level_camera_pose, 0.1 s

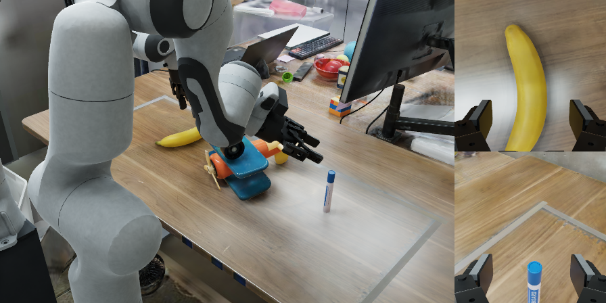R 209 618 978, 87 50 -3, -4 0 -100, 62. L -116 687 1321, 12 99 7, 61 -2 -79, 62. Camera 800, 0 54 84, 100 0 0
R552654495587550497496500400062 L471672580512599507561498421062

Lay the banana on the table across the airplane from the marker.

R552654494587550496496499400062 L467668578510599508562500421062
